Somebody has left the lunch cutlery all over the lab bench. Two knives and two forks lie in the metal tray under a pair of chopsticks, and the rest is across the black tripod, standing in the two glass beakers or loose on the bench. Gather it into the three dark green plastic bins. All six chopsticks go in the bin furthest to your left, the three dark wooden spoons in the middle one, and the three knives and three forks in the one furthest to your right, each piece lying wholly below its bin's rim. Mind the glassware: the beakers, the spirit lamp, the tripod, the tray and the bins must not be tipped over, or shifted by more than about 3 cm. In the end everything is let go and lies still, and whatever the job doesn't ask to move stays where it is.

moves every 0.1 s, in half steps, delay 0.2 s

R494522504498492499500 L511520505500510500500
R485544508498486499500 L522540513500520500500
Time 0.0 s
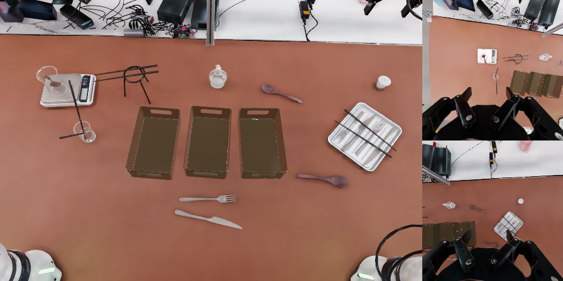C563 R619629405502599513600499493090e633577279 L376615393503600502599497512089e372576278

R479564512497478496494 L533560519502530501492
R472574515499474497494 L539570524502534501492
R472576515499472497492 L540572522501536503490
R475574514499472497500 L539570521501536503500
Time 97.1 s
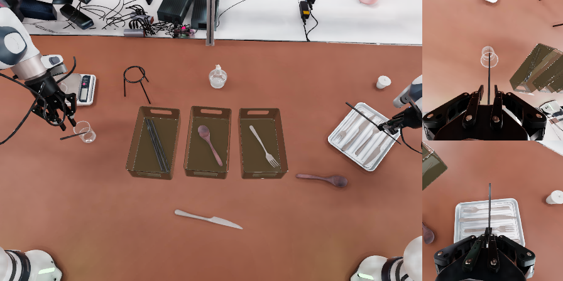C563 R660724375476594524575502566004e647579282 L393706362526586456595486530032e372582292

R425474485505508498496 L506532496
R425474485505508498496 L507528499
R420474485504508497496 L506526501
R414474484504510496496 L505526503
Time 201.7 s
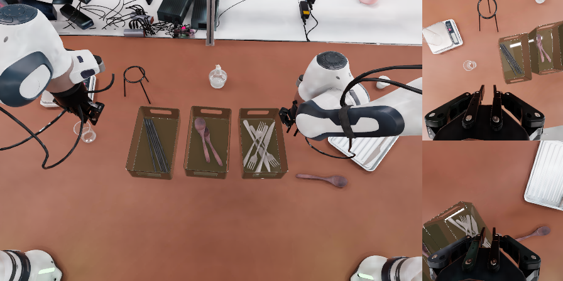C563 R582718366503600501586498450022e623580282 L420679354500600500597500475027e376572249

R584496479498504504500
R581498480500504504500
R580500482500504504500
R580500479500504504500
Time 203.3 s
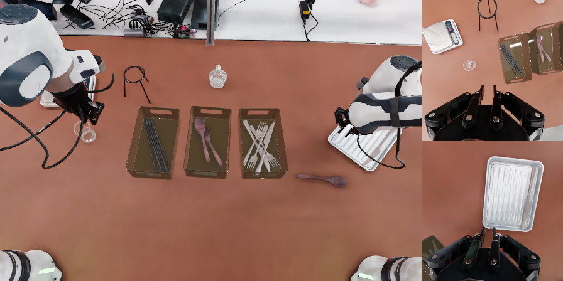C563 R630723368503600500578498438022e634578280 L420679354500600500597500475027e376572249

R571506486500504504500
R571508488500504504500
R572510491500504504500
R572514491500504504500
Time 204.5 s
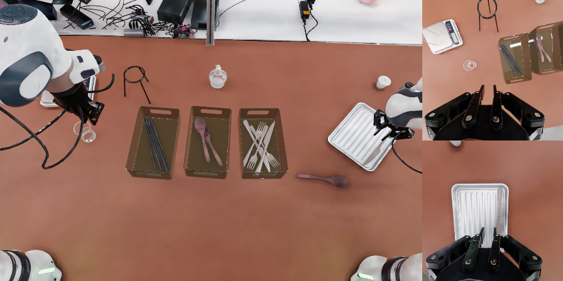C563 R663726367503600500572498431026e641579284 L420679354500600500597500475027e376572249

R530506502
R526506502
R522506500
R518504500
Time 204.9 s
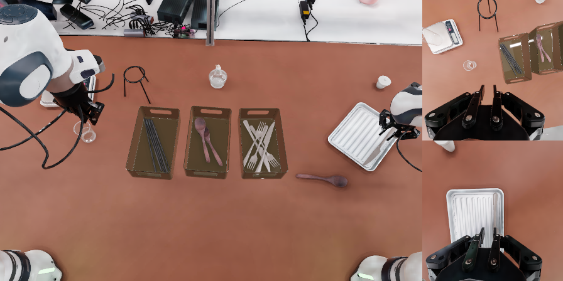C563 R668727368503600500571498429026e643580285 L420679354500600500597500475027e376572249

R516504499
R516504499500500504500
R516504499
R512504499
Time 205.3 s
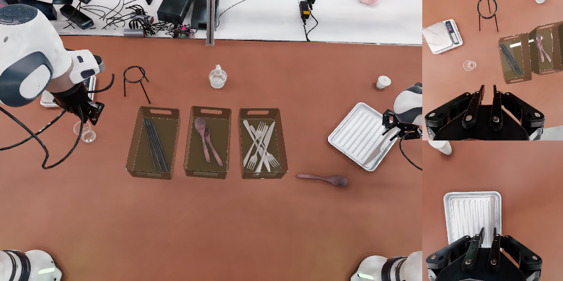C563 R671727368503600500571498429026e643581286 L420679354500600500597500475027e376572249

R505502498
hold
hold
hold
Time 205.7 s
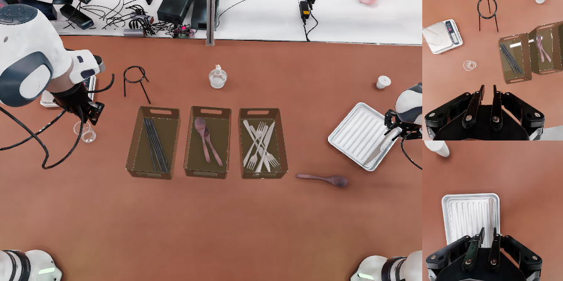C563 R672727368503600500570498429026e644581287 L420679354500600500597500475027e376572249

hold
hold
hold
hold
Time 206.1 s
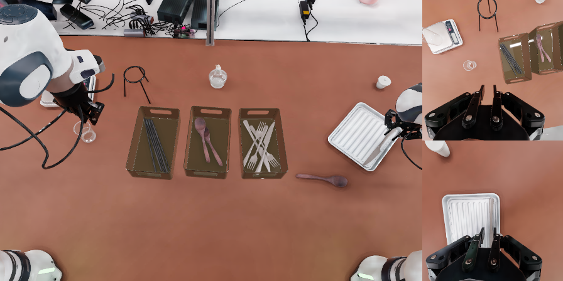C563 R673727368502600500570499429026e644581287 L420679354500600500597500475027e376572249

R496502498
R496500498
hold
hold
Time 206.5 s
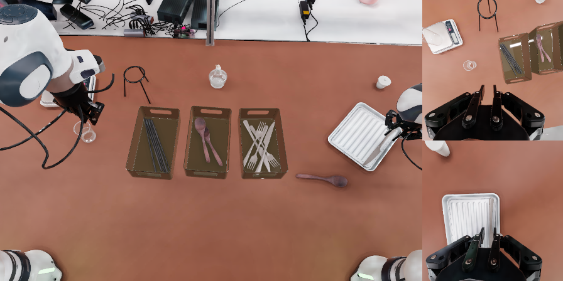C563 R673728368501600500571499429026e644581287 L420679354500600500597500475027e376572249

hold
R500516500
R503532499503498499500
R504546500
R507554504
R505550503
R504542504
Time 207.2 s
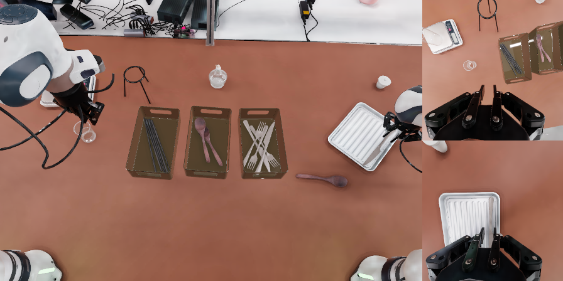C563 R673732367500600500571500430026e645583289 L420679354500600500597500475027e376572249

R504532506
R503524508
R504520511
R504518511
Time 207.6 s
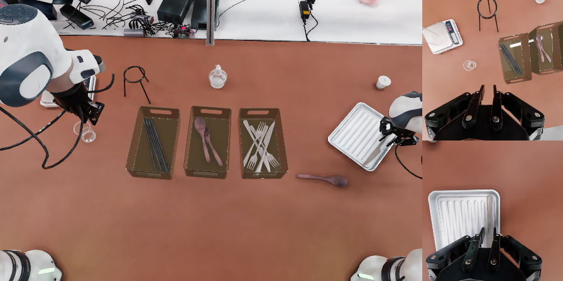C563 R673738367500600500571499430026e646585294 L420679354500600500597500475027e376572249

R505516509
R505514509
R503514508
R503512508
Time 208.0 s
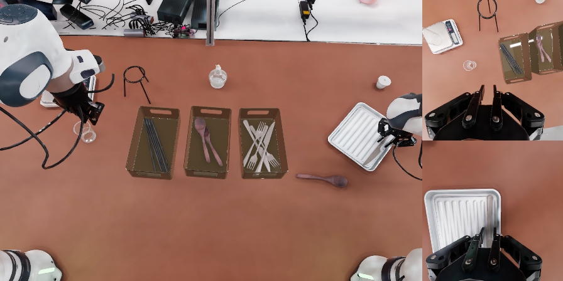C563 R673740367500600500571499430026e646586295 L420679354500600500597500475027e376572249

R503512508
R503512508
R505510507504500497474
R505508507504500497474
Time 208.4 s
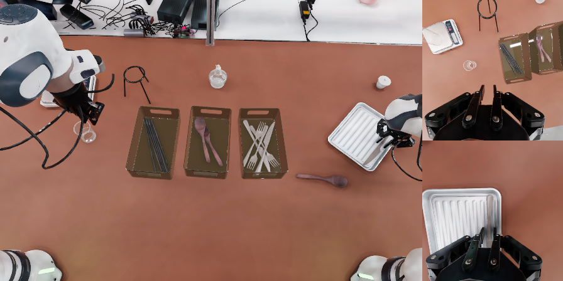C563 R673741367500600500571500430026e646587296 L420679354500600500597500475027e376572249

R505510507504500497477
R508510502504500497487
R508510502503500499489
R508510502503500499489
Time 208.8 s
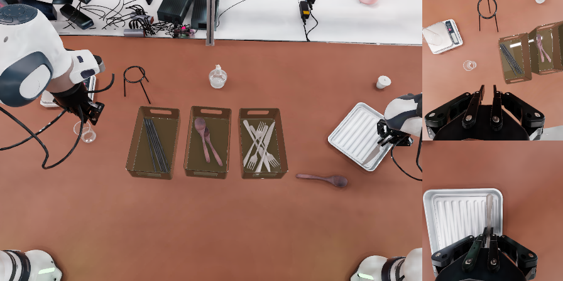C563 R672741368500600500572500430012e646587296 L420679354500600500597500475027e376572249

R508510502502500496489
R508510502
R508510502
R508510502
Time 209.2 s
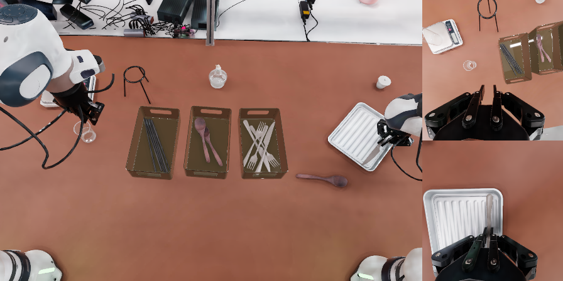C563 R672741368500600500572500430012e646586295 L420679354500600500597500475027e376572249

R508510502
R505476494499500497490
R503442486496500500490
R504412488
R505384494499500497490
R504402496
R503432490
R498464486
